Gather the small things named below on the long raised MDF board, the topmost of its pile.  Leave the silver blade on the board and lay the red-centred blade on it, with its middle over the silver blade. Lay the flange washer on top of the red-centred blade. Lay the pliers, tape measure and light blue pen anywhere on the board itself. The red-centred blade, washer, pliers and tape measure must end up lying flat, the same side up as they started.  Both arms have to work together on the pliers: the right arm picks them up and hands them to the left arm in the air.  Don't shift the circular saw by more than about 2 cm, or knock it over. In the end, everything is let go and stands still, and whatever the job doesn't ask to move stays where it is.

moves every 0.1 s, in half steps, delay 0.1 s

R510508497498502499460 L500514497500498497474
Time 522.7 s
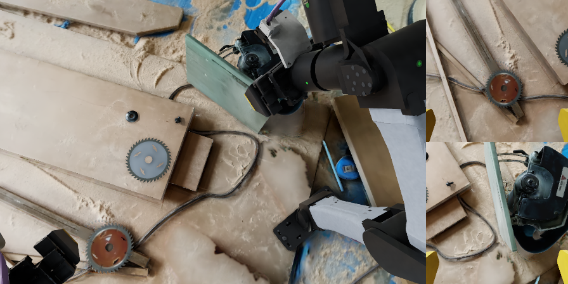C574 R528614314467586539577500564093 L429617237470588536579502561093

R521516495498502499460 L499528494496494495474
R539532490497506498460 L498554489494488488486
R554536486500508497467 L496568488495482487500
R552528485503506500477 L495566487496480488500
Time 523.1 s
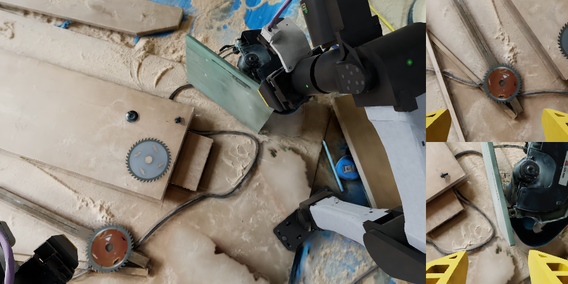C574 R534621313472589535579501561029 L430626236476592531578499563067

R548526484504504501493 L491566484495478489500
R546530486503504502500 L487562484497476490500
R548538487502504501500 L487570481495474489500
R534526490 L487552484497478493500
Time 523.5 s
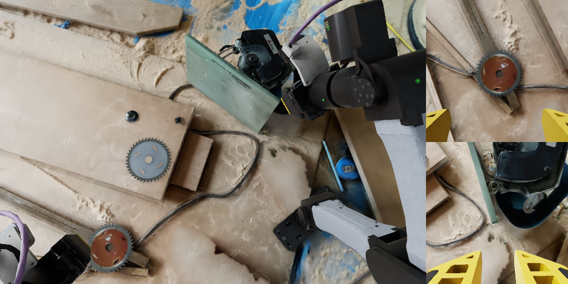C574 R544629310477591534583500555022 L430640233483596524571495570067

R531526490503500502500 L486556485496478492500
R532532489503500502500 L486562485494476491500
R542542485500504503500 L487580481490474486500
R531532487 L487566484491478489500
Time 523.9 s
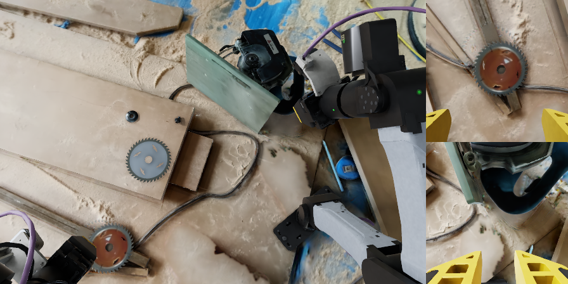C574 R551636308481593532586500551022 L430650231488597519564493577067

R527530490502502501500 L485568482491478489500
R527536490500502500500 L485570482491476489500
R536548484496504499500 L488584479489474485500
R529538486498504499500 L491570481489478488500
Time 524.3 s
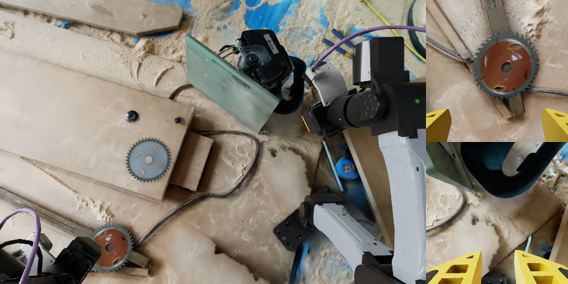C574 R557643306484594530588500548022 L430660229494599514557492582067

R529540486498504499500 L490564483491480489500
R530548485497506498500 L490562483492480490500
R540560482493510495500 L491572479490478486500
R544564479493510495500 L495568482491482489500
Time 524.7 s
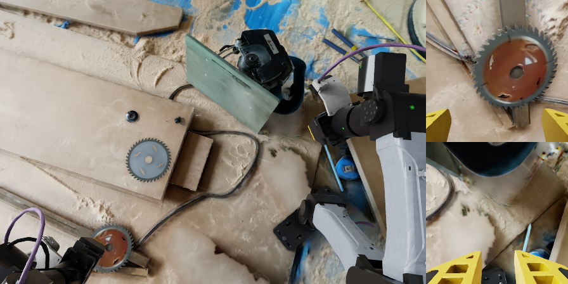C574 R563653302487596524591502542022 L429673227501600509548492587067

R547564482496510492500 L495556487493486493500
R550562481497510493500 L496546492495490497500
R551562482499508492500 L496536492497492498500
R553562483499506492500 L497532490497494498500
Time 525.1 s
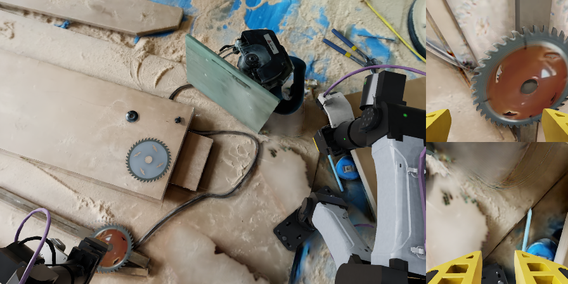C574 R571665297490598519594503534022 L428681227503600508544492589067

R553562483499504492500 L500528490497494498500
R555562485500504493500 L500526490497496498500
R556564486499504494500 L502526490497496498500
R558568484497502493500 L502524490497496498500
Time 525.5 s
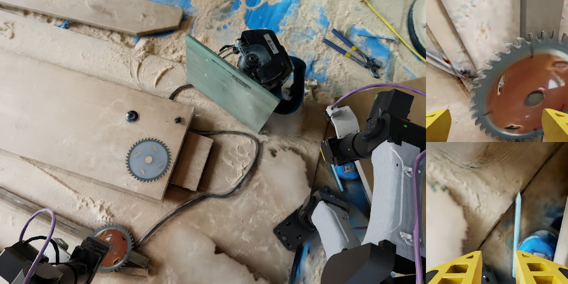C574 R579676294493598517596502527022 L428684227502600508544492589067

R539546493 L504518488495496497500
R520522499501494496500 L502512490495496497500
R508502506503494495500 L504508488495496497500
L504508488495496497500
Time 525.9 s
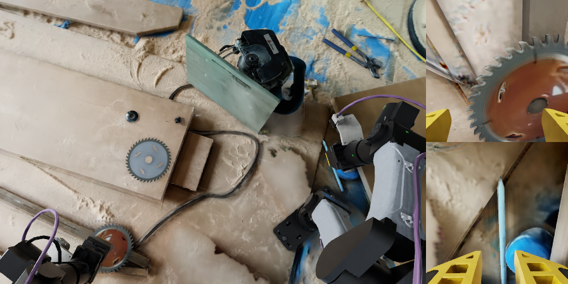C574 R584682293495599516596500527022 L427685227502600508544492589067

L506508487495496497500
R499502494 L506508487495496494500
R499502494 L509508494496496495500
R499502494 L512506504495496497500
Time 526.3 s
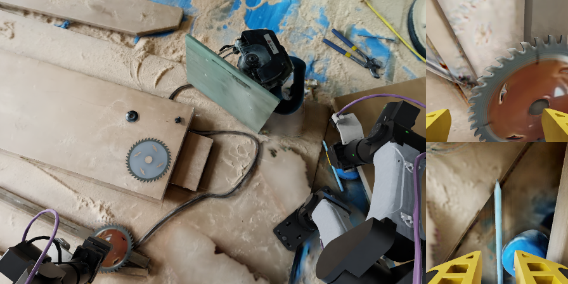C574 R584682293496598517596499528022 L428686226503600508543492590067

R498500496 L515502513
L517502521
L519504525
L518504527
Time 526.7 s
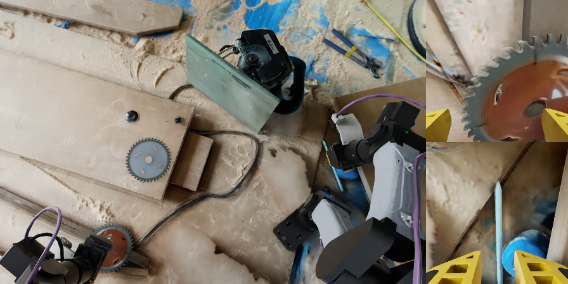C574 R584682293496599517596499528022 L429687228503600507541493591067

L514502529
L513500531
L512500535
L509498536
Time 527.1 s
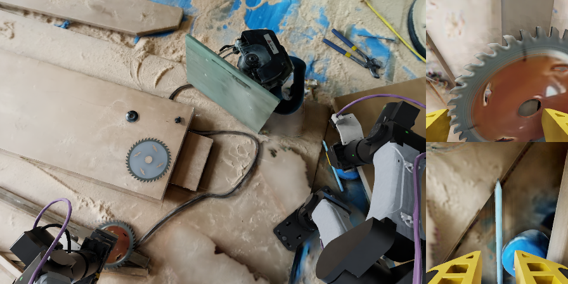C574 R584682293496599517596499528022 L432688231504600505541493591067

L504496529
L500488524
L497480522
L495478521
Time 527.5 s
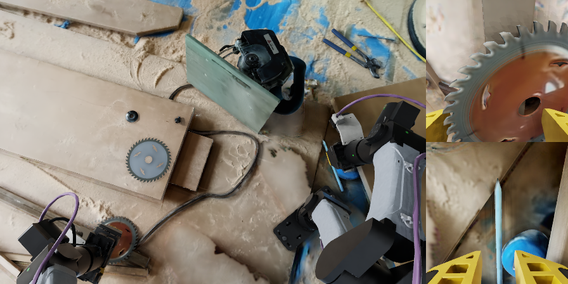C574 R584682293496598517596499528022 L433688233505600505540494591067

L496474517490504510500
L496470512477504516500
L501472506465504519500
L502476494456500521500
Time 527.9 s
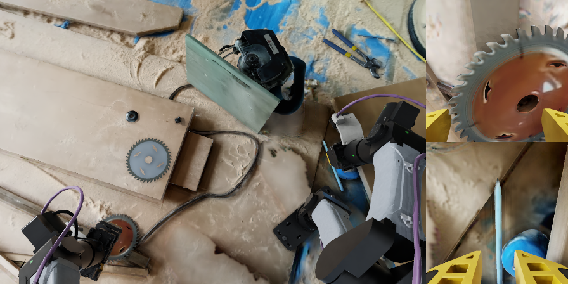C574 R584682293496598517596499528022 L433686236499600498542502591067

L502482487462498515500
L501482484474496509500
L498482486484496506500
L499482492490500503500
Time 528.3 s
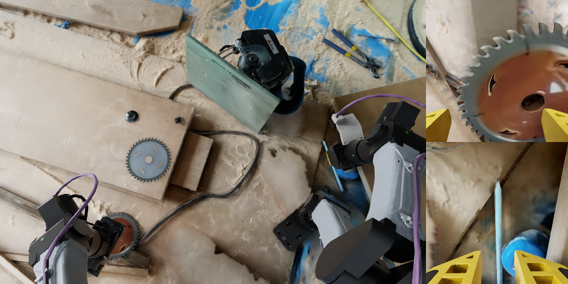C574 R584682293496598517596499528022 L433686235493599485541516590067

L500484497493502503500
L501484498494502501500
L502486501
L503492500
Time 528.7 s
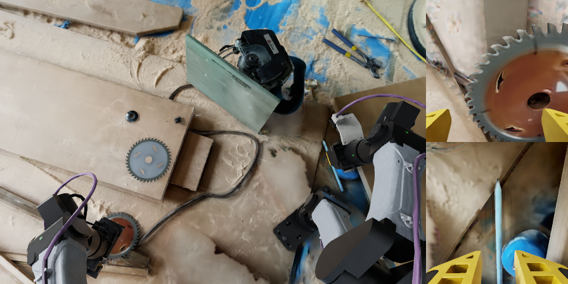C574 R584682293496598517596499528022 L433684234492598483540519590067

L504496498
hold
hold
hold
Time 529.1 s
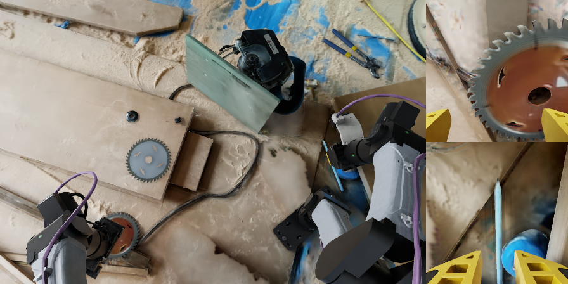C574 R584682293496598517596499528022 L433684234492598482541520589067

hold
R501508498496500499500 L499502502
R502516497490500498500 L496502502
R503528495483498496500 L496504502503500502500
R505536496481498496500 L493506503
R504538498481500496500 L493508503
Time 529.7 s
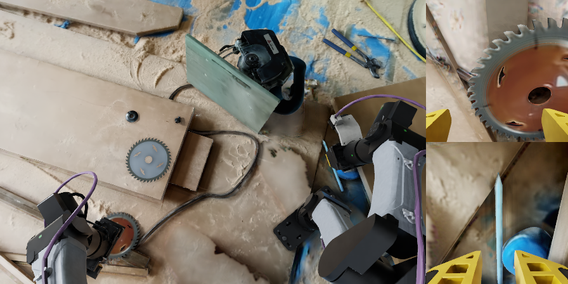C574 R584685291496599509596501529022 L433684234492598482541520589067

R508528503487502494500 L493508503505500503500
R510522507495502494500 L492510504504500505500
R509520509 L490512503505500506500
R507524507498502496500 L490512503505500506500
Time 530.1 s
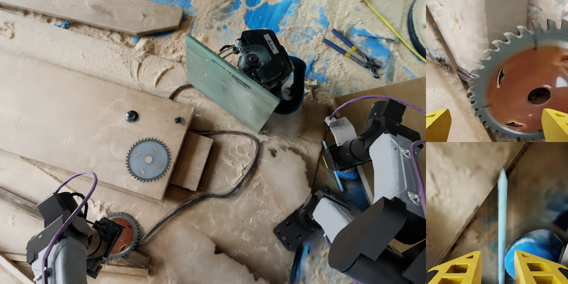C574 R584688291498600505596500529022 L433684234492598482541520589067

R504524508 L492514501505500506500
R504518508 L493516500505500503500
R503512510 L496516499
R503508510 L496514499
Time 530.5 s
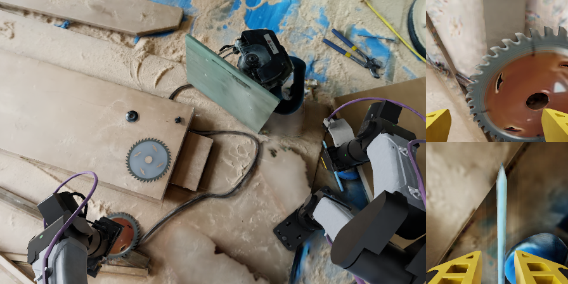C574 R584690291499600504596500529022 L432684235490598483541519589067

R504506508 L497514498
R503506507 L498514496
R503506507 L498514496
R501506506 L498510496
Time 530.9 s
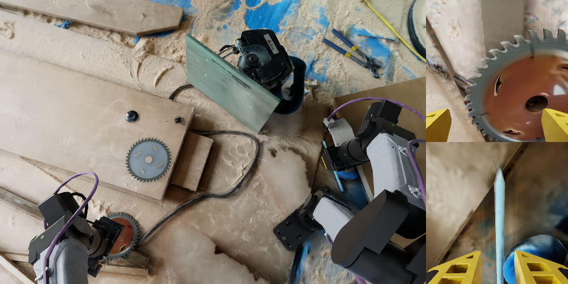C574 R584691291499600504596500529022 L433686235490598484541519589067

R502502504 L497504500
L496502502
hold
hold
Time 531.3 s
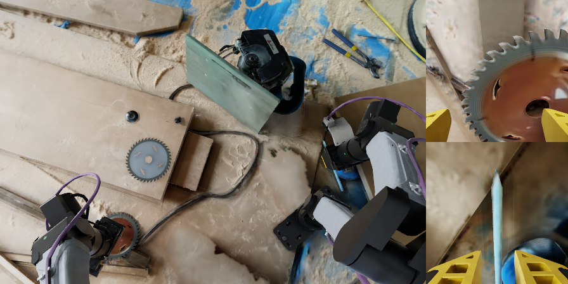C574 R585691292499600504596499529022 L432686235489598485541518590067

hold
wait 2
R500508500 L503504495497500498500
R500514500 L506510495
R500520500 L507516493493500495500
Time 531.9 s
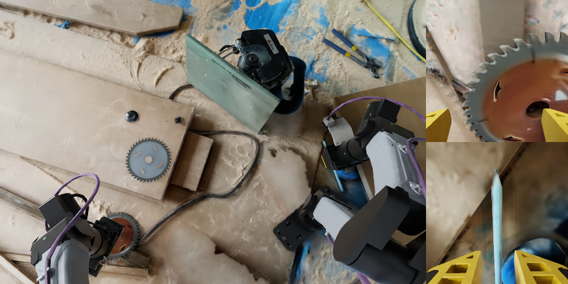C574 R585692292499600504596500529022 L432686235489598485541518590067

R500520500 L507520493492500494500
R502514501 L503518495493500495500
R500514503 L502512497495500497500
R500516503 L501506498
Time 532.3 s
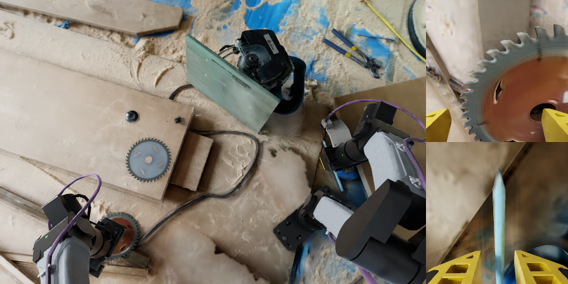C574 R585694292499600504596500529022 L433688234491598483541519589067

R502514501 L501506498
R500510500 L501506498
R500506497 L501506498
R498504496 L501506498
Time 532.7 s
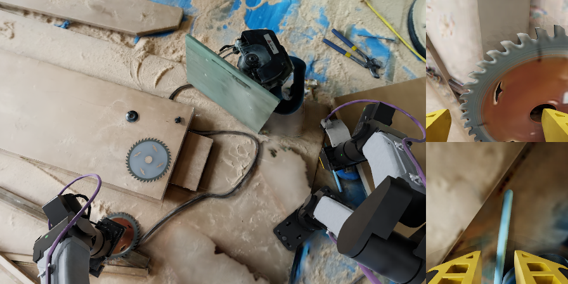C574 R585696293499600505596499529022 L433688234491598483541520589067

R498504496 L501504498
R498504496
R498504496
R498504496
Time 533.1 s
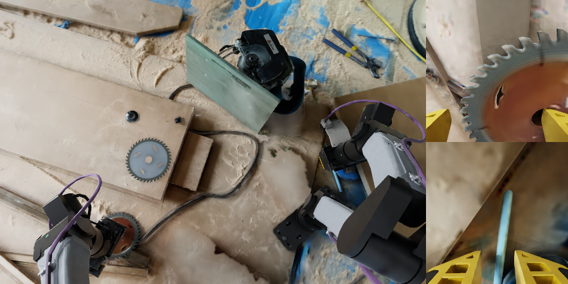C574 R585696293500600505596499529022 L433689234491598482541520589067

R498502496
R498502496
hold
hold
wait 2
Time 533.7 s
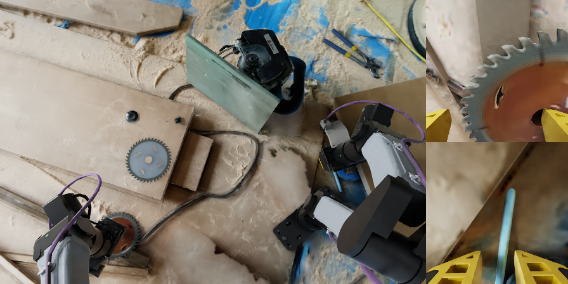C574 R585696292499600504596499529022 L433689234492598482541520589067

hold
R500498500499500502495 L501500498498500499495
R500498500499500502495 L501500498498500499495
R500498500499500502490 L501500498498500499490
R502496501500500500491 L501500498500500500490
R502496501500498500493 L501498498499500502490
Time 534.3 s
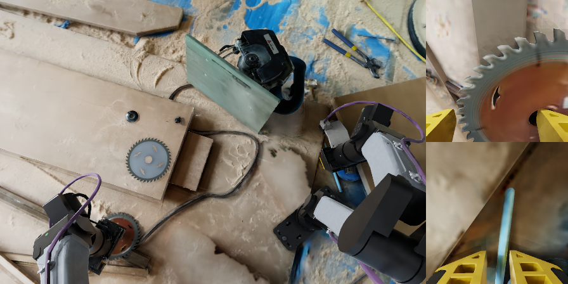C574 R584697292499600504596500529011 L433689234492598482541520589058

R502496501500498500495 L501498498499500502490
R502496501500498500495 L501498498499500502495
R499496502500498500495 L500498497500500500495
R499496502 L500498497500500500495
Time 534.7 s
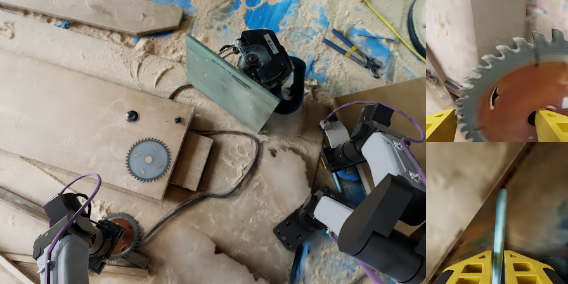C574 R585697292500600503596499529006 L433689234493598482541520589057

L500498497500500500505
R502484501500500500505 L501488498
R499470502 L501478498
R496440502 L501450498
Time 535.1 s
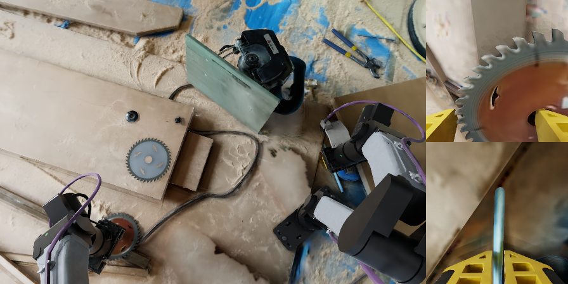C574 R585696291500600502596499529005 L433689234493598482541520589057

R496414502 L501424498
R496422502 L498412503
R493448495 L493412510508500506500
R489474488 L497424508508500506500
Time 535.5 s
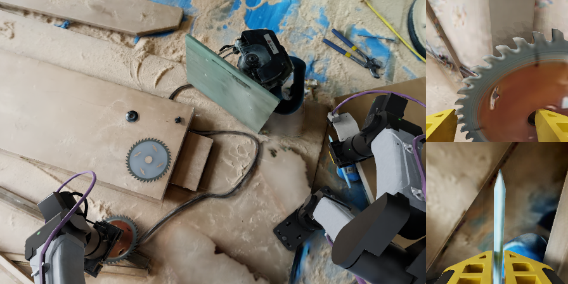C574 R586685293502600505596497529005 L433682233494597478542522588057

R490482490 L499438504507500505500
R496480499 L500446507508500503500
R498480506 L496450509509500504500
R500484507 L495448511511500505500
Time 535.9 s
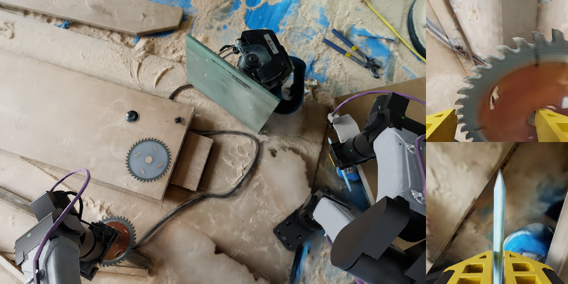C574 R585683291499600501596500529005 L434678232495597476542524588057

R500486507507500500500 L495448514511500505500
R500488507507500500500 L495448514513500506500
R499488509507500500500 L495452514513500506500
R499488509507498500500 L495458514513500506500
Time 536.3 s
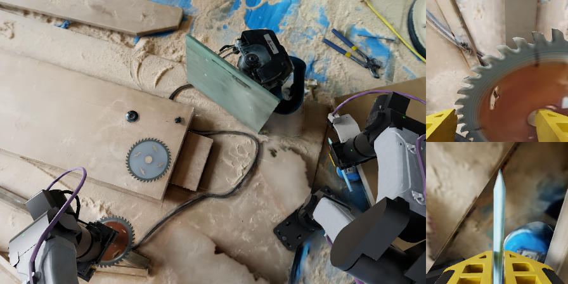C574 R585683291499600501596500529005 L434675232495597476542524588057

R499490509506498499500 L495462514513500506500
R500492507 L494466515513500506500
R497498505 L492466514513500506500
L492466514513500506500
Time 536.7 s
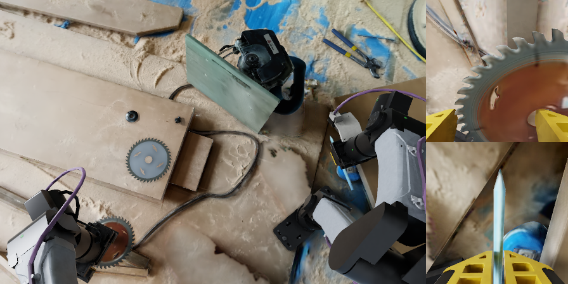C574 R585682292500600503596499529005 L434674232495597476542524588057

L491466516513500506500
L494472515513500506500
L499484509508500503500
L502496504
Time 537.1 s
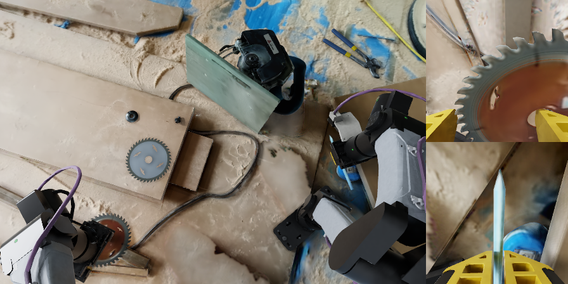C574 R585682292500600503596499529005 L432670233491598481541521589057

L502502504
L502504504
L502504504
L502504504
L502502504
L502502504
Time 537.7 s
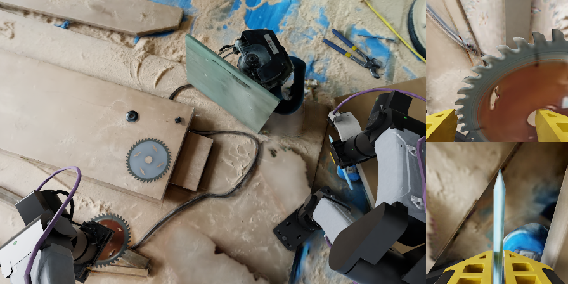C574 R585682292500600503596499529005 L433670233492598481541521589057

L500502503
hold
hold
hold
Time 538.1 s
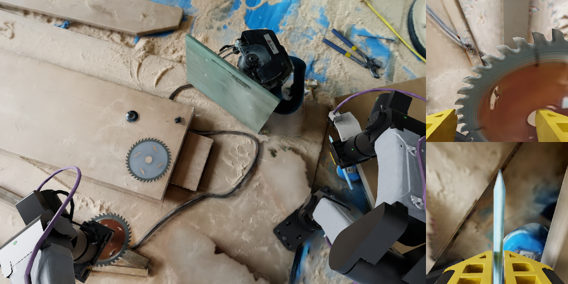C574 R585682292500600503596499529005 L433670234492598481541520589057

R497488505504502501500
R492476511506502502500
R482450522510502502500
R474430530515502503500
R469426530517504504500
R463426525514506508500
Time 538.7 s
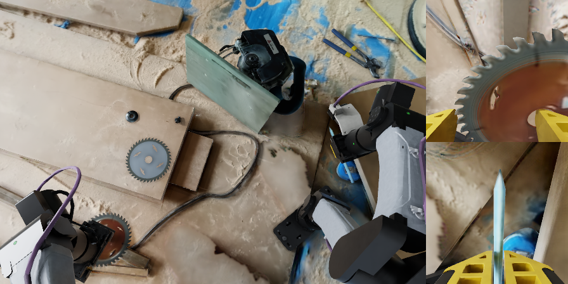C574 R582672297500599512595496532005 L433670234492598481541520589057

R457428519513506509500
R455426519512506511500
R465444512509508509500
R463446511508508510500
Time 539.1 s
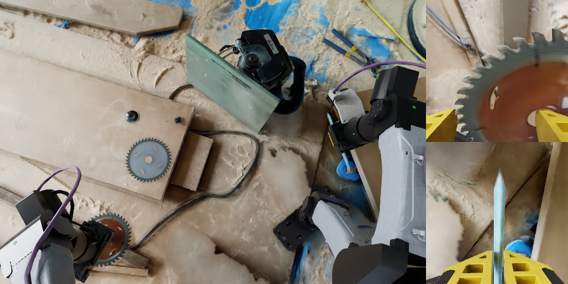C574 R577662301498598520594496533005 L433670234492598481541520589057

R458444512508508510500
R450430519512506511500
R462444515510506510500
R460446511510506510500
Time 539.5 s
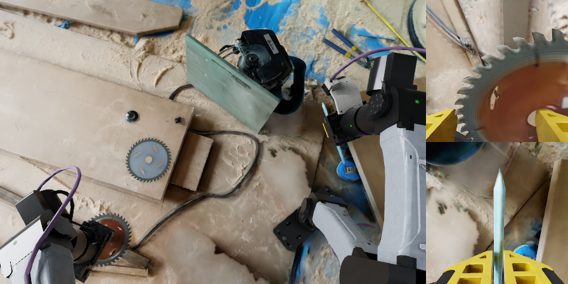C574 R569652305493596526594497534004 L433670234492598481541520589057

R453446508508506510500
R439434514511502512500
R456448513509506511500
R456454511506506512500
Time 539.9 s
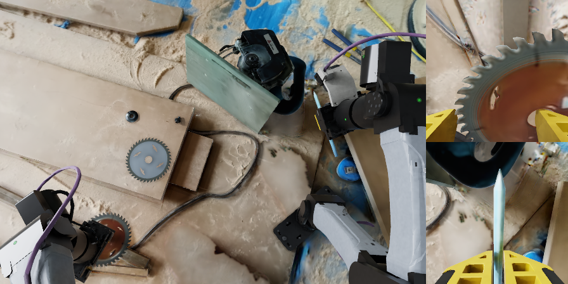C574 R561644306489595530593499537004 L433670234492598481541520589057

R448456508504504512500
R433446512505500513500
R451458514505504511500
R450464512502506514500
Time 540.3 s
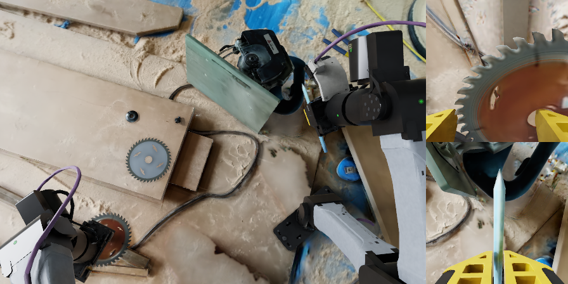C574 R551635307483592534591502541004 L433670234492598481541520589057

R444464507501504513500
R428456508504500515500
R446464511504502512500
R446470511501504513500
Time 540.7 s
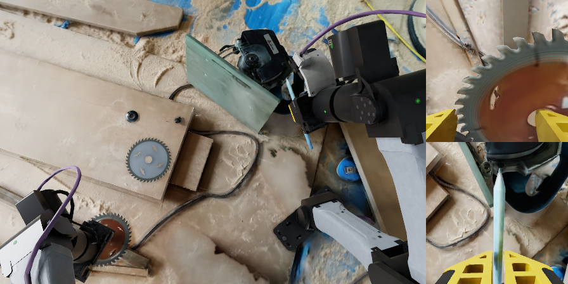C574 R541629306475590535589507545004 L433670234492598481541520589057

R440470509501504513500
R423464509501500516500
R442470510502502511500
R441478515500504510500
